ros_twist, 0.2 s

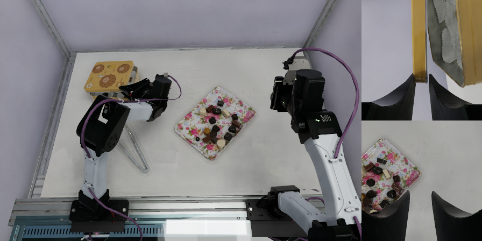R 301 -291 260, 86 1 -52, 1 -100 0, 30. L 447 247 108, 70 69 -19, -17 -10 -98, 17. Camera -171 0 948, 49 2 -87, 0 -100 -2

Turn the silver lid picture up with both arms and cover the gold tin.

right_twist: {linear: {x: 0.000, y: 0.000, z: 0.000}, angular: {x: 0.00, y: 0.00, z: 0.00}}
right_gripper: {position: 0.030}
left_twist: {linear: {x: -0.028, y: -0.015, z: -0.017}, angular: {x: 0.06, y: -0.06, z: 0.00}}
left_gripper: {position: 0.000}
